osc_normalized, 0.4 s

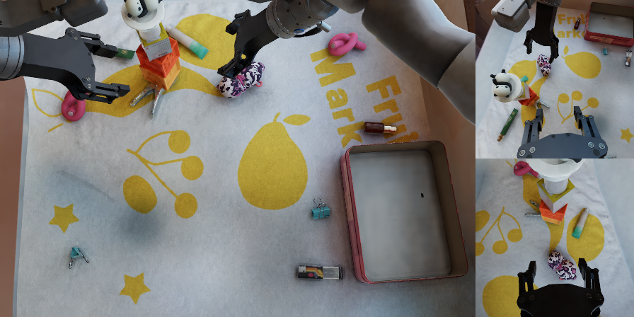R 520 6 161, 9 52 -85, 98 -18 0, 72. L 422 159 286, 21 -60 -77, -94 -33 0, 52. Camera 154 9 846, 25 -3 -97, -1 -100 2

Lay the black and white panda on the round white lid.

[0.000, 0.000, 0.000, 0.000, 0.000, 0.000, -1.00, -0.015, -0.003, -0.003, 0.000, 0.000, 0.000, -0.45]
